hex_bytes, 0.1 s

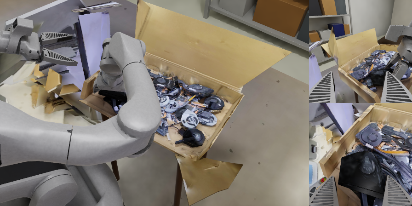R -155 1026 837, -12 93 36, 99 14 -3, 119. L -293 898 926, 87 41 26, 26 4 -96, 119. Camera 1124, 0 79 61, 100 0 0

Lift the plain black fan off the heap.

80080080080080080002182984A85E7487CB868027
